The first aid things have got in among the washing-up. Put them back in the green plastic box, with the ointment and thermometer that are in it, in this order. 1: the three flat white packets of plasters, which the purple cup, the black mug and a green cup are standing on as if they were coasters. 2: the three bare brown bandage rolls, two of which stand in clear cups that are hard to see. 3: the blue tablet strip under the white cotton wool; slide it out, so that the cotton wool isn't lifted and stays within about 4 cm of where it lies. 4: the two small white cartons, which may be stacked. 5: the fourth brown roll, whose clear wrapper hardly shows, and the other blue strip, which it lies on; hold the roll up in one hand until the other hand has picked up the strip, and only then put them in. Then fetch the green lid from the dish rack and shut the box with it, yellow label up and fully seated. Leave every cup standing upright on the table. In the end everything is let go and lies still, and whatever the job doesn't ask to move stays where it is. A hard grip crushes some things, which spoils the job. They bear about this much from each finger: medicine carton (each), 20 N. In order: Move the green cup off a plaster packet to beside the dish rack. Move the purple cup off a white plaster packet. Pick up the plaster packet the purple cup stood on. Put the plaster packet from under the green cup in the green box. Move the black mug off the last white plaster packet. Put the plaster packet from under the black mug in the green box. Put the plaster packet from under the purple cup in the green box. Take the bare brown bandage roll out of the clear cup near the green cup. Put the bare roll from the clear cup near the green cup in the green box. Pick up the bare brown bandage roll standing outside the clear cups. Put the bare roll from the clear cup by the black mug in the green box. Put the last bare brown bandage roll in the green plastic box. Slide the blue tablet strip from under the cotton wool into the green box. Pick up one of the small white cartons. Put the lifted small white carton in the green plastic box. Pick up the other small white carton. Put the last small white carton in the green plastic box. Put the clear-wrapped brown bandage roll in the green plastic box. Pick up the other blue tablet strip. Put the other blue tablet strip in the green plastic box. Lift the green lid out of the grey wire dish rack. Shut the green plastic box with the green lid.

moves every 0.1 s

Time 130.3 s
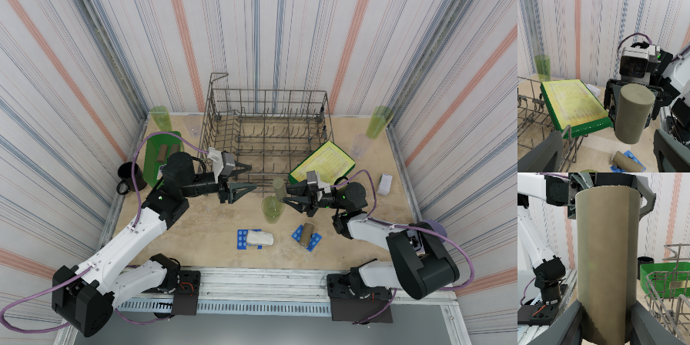C557 R515672339401487501501502600029 L498654344597510520521490403062

L518488487511510490500
R500500500500500500504 L515488487509509491500
L513489487508509492500
L511490487507508493500
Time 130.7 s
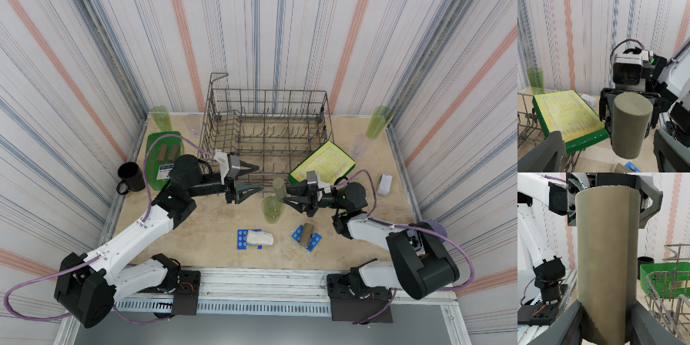C557 R515672339401487501501502600029 L503655344599505516516494401062

R500500500500500500490 L511492486507509493500
L511493486506509494500
R500500500500500500504 L510494486506508494500
L506492486505507495500
